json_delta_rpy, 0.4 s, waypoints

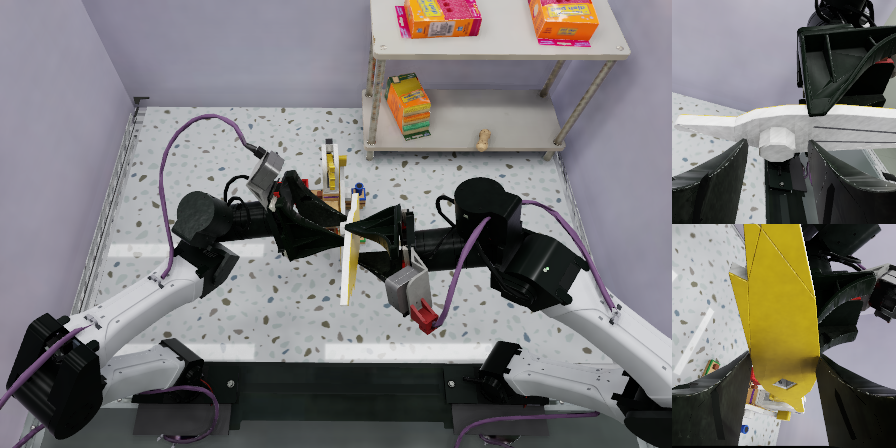R 134 -15 367, 1 97 -24, 47 21 86, 50. L 167 8 348, -1 -97 25, -91 11 39, 50. Camera -170 15 961, 49 0 -87, 0 -100 1

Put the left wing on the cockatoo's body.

{"right": {"grip": 0.11}, "left": {"position": {"x": 1.0, "y": -2.1, "z": -0.1}, "rotation": {"roll": 0.0, "pitch": 0.0, "yaw": 0.4}, "grip": 0.57}}
